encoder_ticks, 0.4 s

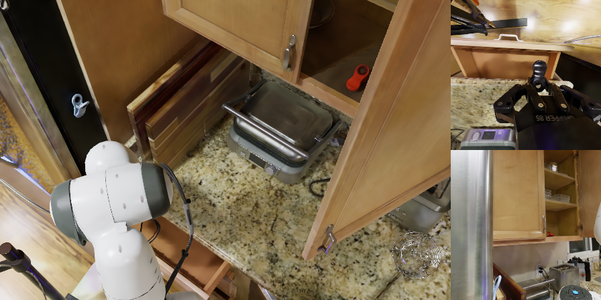R joints 46 17 -4 -147 -32 170 79, 329 321 56, 16 0 -99, 11 99 2, 33. Camera -134 -256 1480, 47 25 -85, 48 -88 0
2576,2241,2001,371,1687,3979,2952,33

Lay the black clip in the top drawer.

2625,2276,1956,389,1651,3987,3014,0
